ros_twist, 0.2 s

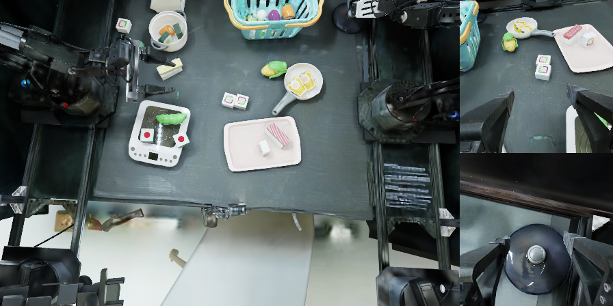R 337 -363 82, 75 24 -61, 30 -96 0, 60. L 18 176 144, 6 -95 -32, -100 -5 -6, 60. Camera -310 8 794, 20 1 -98, 5 -100 0

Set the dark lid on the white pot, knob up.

right_twist: {linear: {x: 0.001, y: -0.001, z: 0.006}, angular: {x: 0.00, y: -0.02, z: 0.01}}
right_gripper: {position: 0.060}
left_twist: {linear: {x: 0.000, y: 0.000, z: 0.000}, angular: {x: 0.00, y: 0.00, z: 0.00}}
left_gripper: {position: 0.060}
